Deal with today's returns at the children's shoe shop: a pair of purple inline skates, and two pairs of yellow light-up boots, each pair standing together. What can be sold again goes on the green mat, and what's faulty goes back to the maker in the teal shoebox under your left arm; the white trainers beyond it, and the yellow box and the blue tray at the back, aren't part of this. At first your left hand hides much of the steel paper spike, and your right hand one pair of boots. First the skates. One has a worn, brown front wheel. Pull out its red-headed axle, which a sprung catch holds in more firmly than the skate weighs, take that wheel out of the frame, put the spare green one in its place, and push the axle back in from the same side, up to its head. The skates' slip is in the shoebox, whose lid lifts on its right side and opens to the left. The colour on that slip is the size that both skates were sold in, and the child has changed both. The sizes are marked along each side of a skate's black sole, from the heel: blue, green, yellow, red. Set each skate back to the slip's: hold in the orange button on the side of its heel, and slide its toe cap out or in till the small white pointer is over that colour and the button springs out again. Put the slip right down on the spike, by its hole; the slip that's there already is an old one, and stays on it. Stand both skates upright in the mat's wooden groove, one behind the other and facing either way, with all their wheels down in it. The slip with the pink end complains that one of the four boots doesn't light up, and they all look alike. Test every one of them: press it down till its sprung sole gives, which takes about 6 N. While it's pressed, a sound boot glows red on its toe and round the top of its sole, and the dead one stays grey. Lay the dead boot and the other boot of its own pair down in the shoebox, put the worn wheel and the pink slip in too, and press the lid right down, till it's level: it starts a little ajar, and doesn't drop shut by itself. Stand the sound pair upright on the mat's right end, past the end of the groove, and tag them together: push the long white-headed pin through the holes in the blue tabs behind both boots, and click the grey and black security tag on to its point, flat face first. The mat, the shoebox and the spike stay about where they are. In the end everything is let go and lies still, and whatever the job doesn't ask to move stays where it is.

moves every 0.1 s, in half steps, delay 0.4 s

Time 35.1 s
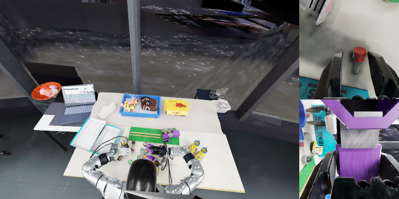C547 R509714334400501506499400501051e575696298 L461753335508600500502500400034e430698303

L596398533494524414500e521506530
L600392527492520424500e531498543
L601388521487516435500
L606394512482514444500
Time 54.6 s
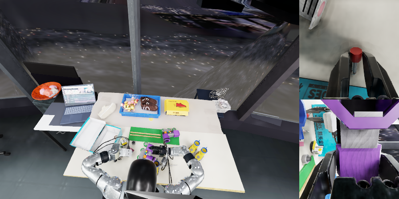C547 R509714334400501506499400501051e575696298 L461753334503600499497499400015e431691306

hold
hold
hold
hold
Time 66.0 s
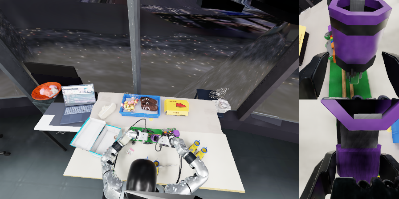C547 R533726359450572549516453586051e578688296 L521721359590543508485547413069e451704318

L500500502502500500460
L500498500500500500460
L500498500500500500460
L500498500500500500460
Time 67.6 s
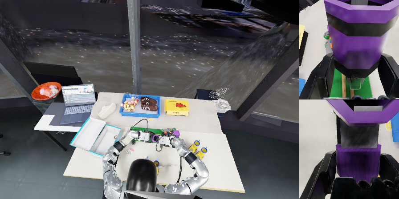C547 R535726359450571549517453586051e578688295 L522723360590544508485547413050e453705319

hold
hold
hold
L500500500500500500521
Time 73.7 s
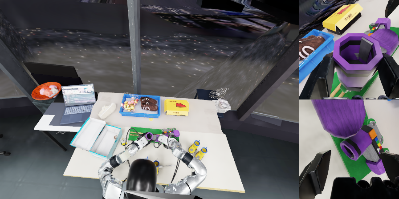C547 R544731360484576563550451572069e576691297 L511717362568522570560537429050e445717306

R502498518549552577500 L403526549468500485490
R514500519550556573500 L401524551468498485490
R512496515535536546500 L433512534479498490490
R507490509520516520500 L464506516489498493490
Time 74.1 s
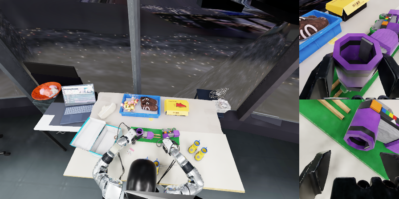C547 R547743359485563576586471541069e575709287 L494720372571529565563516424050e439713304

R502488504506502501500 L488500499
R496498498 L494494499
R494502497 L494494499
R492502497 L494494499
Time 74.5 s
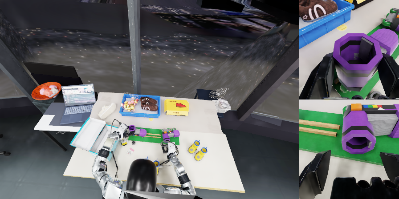C547 R548744361489538592599501511069e569723276 L481724379571535561565500424050e438710306

R492502497 L494496501
R492502497 L494498501
R494502497
hold
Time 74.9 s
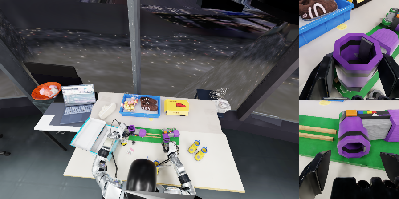C547 R549743362490537592599501510069e569723276 L481724379572534560564499423050e438709306

hold
hold
hold
R499510528 L502508516
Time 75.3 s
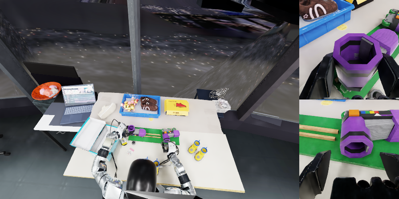C547 R548743361489537592599501511069e568723276 L480724379572534560564499424050e438709306

R498520555 L504516534500500504490
R501526558 L504524536
R501528544 L503530524
R500518522 L501534510
R499508510 L504530504
R500500504502500498460 L506520501
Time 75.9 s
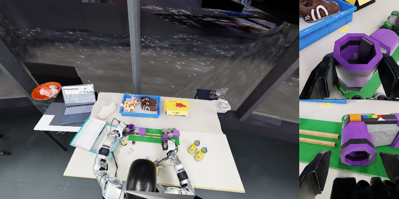C547 R547745367489536593599502511069e567723280 L480724382572533561565499424050e440709308

R498498504502500498460 L506512499
R498498504502500498460 L506510497
R498498502500500498460 L508506497
R498498502500500498460 L508506497
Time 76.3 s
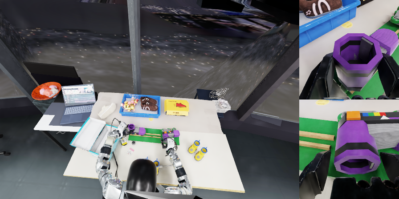C547 R547748371490537592599502510063e565723284 L480729385572534561565499424050e442709310

R498498502500500500460 L508504497
L506504499500500502521
L504502500500500502521
L502504500500500500518
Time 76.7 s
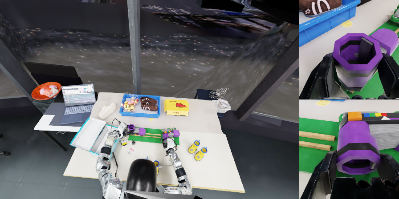C547 R547747371490537592599501511050e565723284 L480730384572534561565499424050e443710310

L500508498
L498506500
L498506500
L498506498
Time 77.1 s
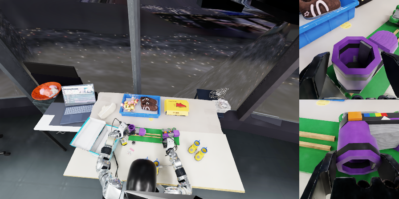C547 R547747371490537592599501511050e564723284 L481729384572534561564500423068e443710310

hold
hold
hold
hold
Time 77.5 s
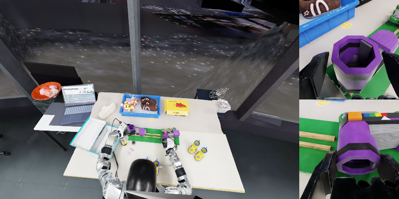C547 R547747371490537592599501511050e565723284 L481730384572534561564500424069e443710310

R498480496498500500490 L487480487
R495460491496502498490 L471458477
R476438468486504500490 L470442467508500503500
R460422452480504500490 L482438464515502506500
R438418434484482502490 L505450453536504520500
R431424425490460501490 L522458447556504530500
R427428424505436506490 L540464441573506540500
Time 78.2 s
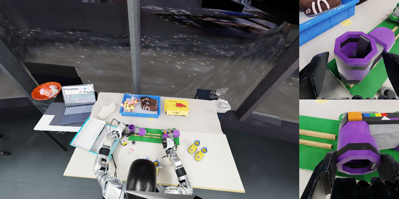C547 R546746369492541591600499510050e565723284 L477727382571536561565501424069e439709307

R425430426513422509490 L544458443582506545500
R422428428519416512490 L546462441584506549500
R420422433522414514490 L547468436584506551500
R451444459517446510490 L549474434582506551500
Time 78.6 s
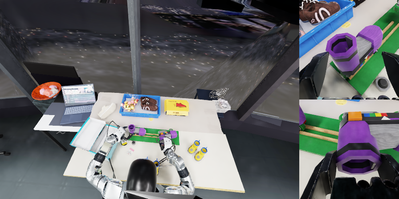C547 R537733359481549585598500522050e569719285 L477722373567533566562524425069e432709299

R480468484511476505490 L551478434580506551500
R498484500506496503490 L569492434572508548500
R502488504 L583504434566510549500
R504490504 L603514434557512546500
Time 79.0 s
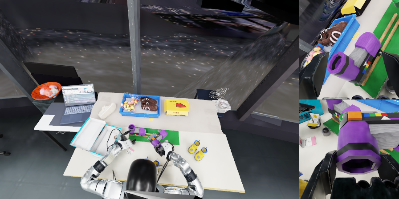C547 R524723346439541568576502566050e576712281 L485718362562518576545572446069e429709291

R504490504 L613520433554514546500
R504492504 L575518453534508532500
R502496502 L531514474516504518500e522524496
L499514494503498508500e503510488
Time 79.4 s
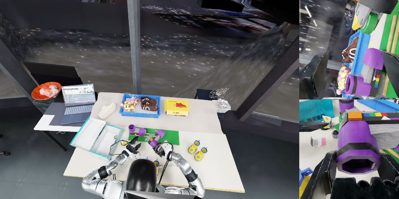C547 R522721345435539565571502570050e577711280 L498716352564503577518596481069e431713290

L500504498
hold
hold
hold
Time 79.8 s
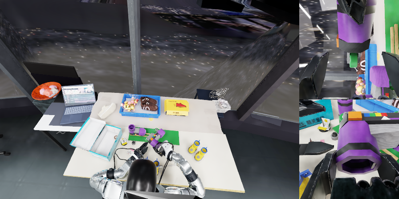C547 R523720345435537566571501570050e577711280 L510718345567500574501600498069e437719294

hold
hold
hold
hold
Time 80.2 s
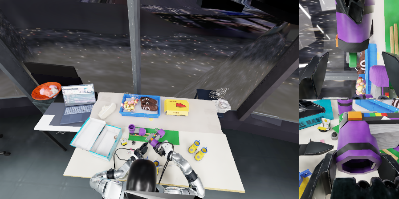C547 R523720345435537566572501570050e577711280 L510718345567500574501600499069e438720293

hold
L523498524
L546496549498502502500
L548498555
L533510545494500505500
L515510524
L506504513
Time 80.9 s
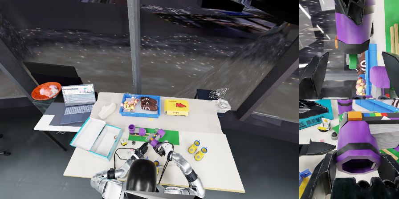C547 R523720345435537566572501570050e577711280 L512717347568499574501600500069e439721295

L500500504500500500460
L500496504500500498460
L500498502500500498460
L500498502500500498460
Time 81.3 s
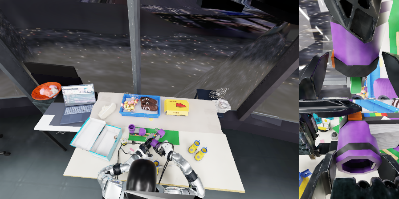C547 R523720345435537566572501570050e577711280 L518718353568502573499600498069e446722301

L500496502500498498460
L498496502500498500460
hold
hold
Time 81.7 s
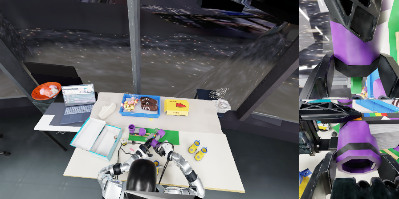C547 R523720345435538566572501570050e577711280 L518718353568502573499600498050e446722301

hold
hold
R500500500500500500520
R500500500500500500520
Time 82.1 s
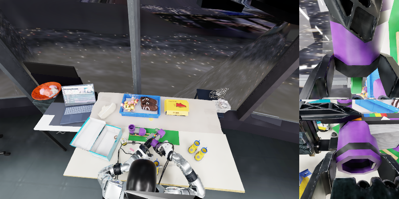C547 R523720345435537566572501570050e578711280 L518718353568502573500600498050e446722301

R500502500500500500518
R502512496 L502492500
R502512496 L502492500
R502512498 L502496500
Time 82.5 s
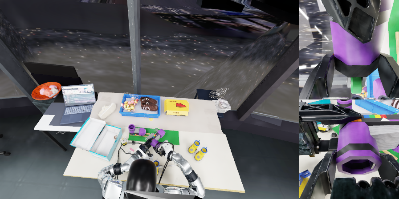C547 R523719346435536567572501570059e578711280 L518718353568503574499600497050e446722301

R502508498 L502496500
R500504500
hold
R515494486
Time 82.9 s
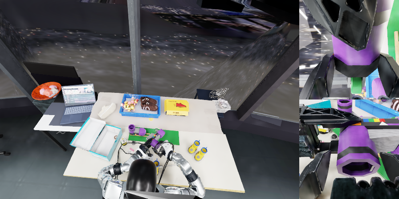C547 R523719346435536567572501570069e577711280 L518718353568503574499600497050e446722301

R529484473
R534476466502494500500
R527470469506486503500
R517484486510466499500 L504512514473524491490
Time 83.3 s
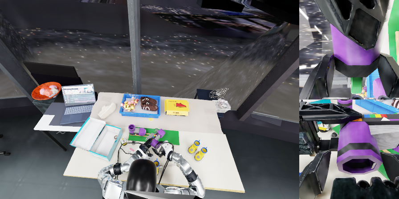C547 R523720345435537566572501570069e578711279 L518718353568502574499600498050e446722301

R514498502515450494500 L507522527448548484490
R529510527519452470500 L506528536425562478490
R540516534520460449500 L508520533416564473490
R553514544522474431500 L508506519411556476490
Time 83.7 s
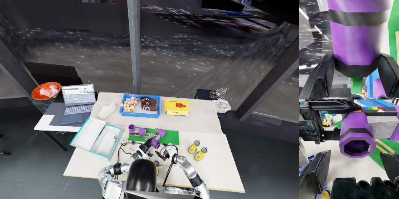C547 R528718339431537562567501574069e581707274 L518718354569503573499600497050e446721302

R562512547522482423500 L503494512405546482490
R568510551523486419500 L506480499402538489490
R570508550523488417500 L507474493399534493490
R550508533514494444500 L500476496431520496490
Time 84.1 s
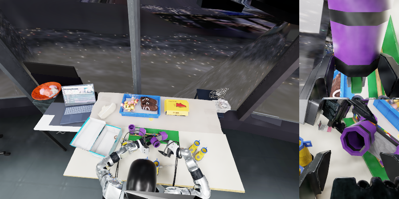C547 R532717344423544546543481588069e581703279 L520724359589521541498591458050e445712310

R530508515505500473500 L494482501465506494490
R515504504501502494500 L490486503489500493490
R509496505 L496482502497500492490
R509494505 L494484505497500494490
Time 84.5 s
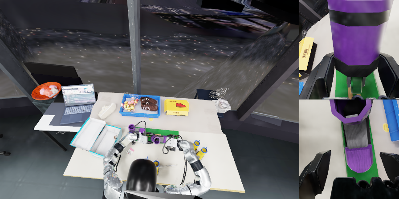C547 R541718352444568547518454587069e581695287 L523724359595532504485555418050e453707318

R509494505 L496482504499498492490
R506494503 L496484504499498494490
R502494504 L500488502
R500494502 L500494500
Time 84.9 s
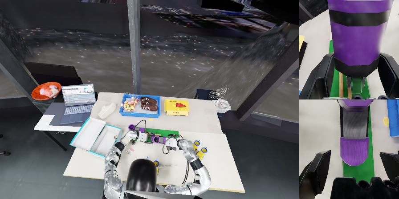C547 R543719353449572547514453587069e581694288 L522724359595532500484547413050e455706319

R500496502
hold
hold
hold
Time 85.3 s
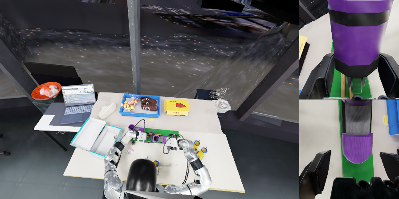C547 R544719353449572548515452587069e581694288 L522722359596529500486547413050e455706319

hold
R486522520
R472546537500496500500
R470556538
R479550527
R489530511
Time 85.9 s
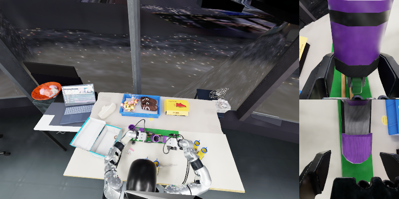C547 R544719353449571549515451586069e581694288 L522722359596529500486547413050e455706319

R492514503
R496506498498498498460
R494504499498498498460
R494504499498498500460
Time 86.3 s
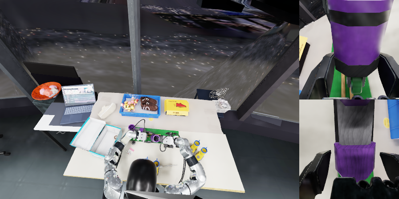C547 R540726359449571548514451586069e578698293 L522722359596529500486547413050e455706319

R496504498500500500460 L500502498
R498504498500500500460 L500502498
R498504498500500500460 L502502498
hold
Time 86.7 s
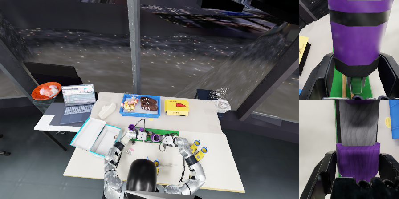C547 R539726360449572548514452587051e577698294 L522721360596529501487547413050e455706319

hold
hold
hold
hold
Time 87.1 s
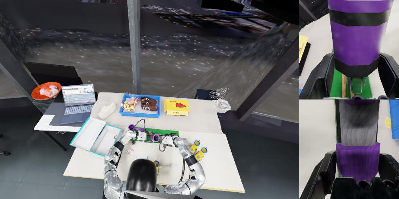C547 R539727360449572548514452587051e577698294 L522722360596529501487547413050e455706319

hold
R496498500
R494498499
R494498501
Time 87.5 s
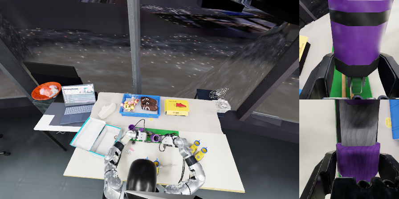C547 R539727359449571548514452587051e577698294 L522722360596529501486547413050e455706319

R496498500
hold
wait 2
L500500500500500500520
L500500498500500500520
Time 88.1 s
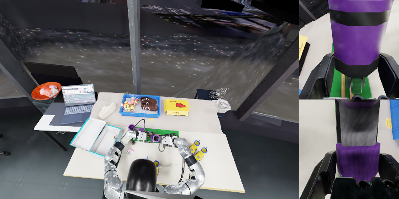C547 R538727359449572548514452587051e577699294 L522722360596529501486547413050e455706319

L500500498500502500517
R498492502 L494510503
R498492502 L491512505
R498492502 L494506503
R500494502 L496504500
